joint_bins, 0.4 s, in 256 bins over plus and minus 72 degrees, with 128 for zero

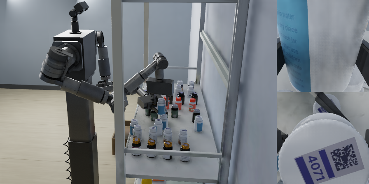R joints 153 -105 -91 -67 7 124 -57, 522 -97 186, 7 22 -97, 97 -26 1, 66. L joints -96 -96 145 -93 -1 19 -1, 520 -96 141, 55 -82 -13, -83 -56 1, 50. Camera 558 -1776 867, -10 93 -34, 99 10 0

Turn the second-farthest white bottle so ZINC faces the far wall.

122 133 129 120 141 124 129 209 128 128 128 128 128 128 127 129
